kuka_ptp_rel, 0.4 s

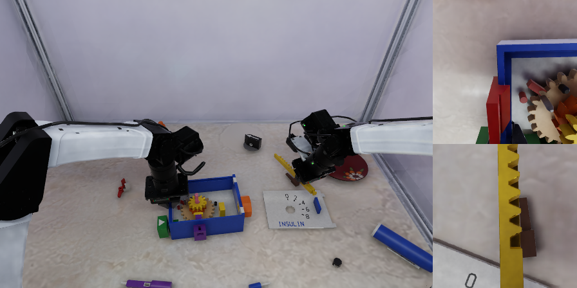R joints 22 105 70 -29 1 -1, 393 -231 70, 39 16 -91, 40 -92 1, 13. L joints -45 116 89 -58 -6 -52, 302 132 67, 13 1 -99, 13 -99 0, 8. Camera -169 10 665, 77 0 -64, 0 -100 0

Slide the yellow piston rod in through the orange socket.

R: PTP_REL {A1 -2.76, A2 -4.28, A3 -4.90, A4 -1.76, A5 -8.31, A6 -15.77}
R: GRIP(8.7)
L: GRIP(4.3)
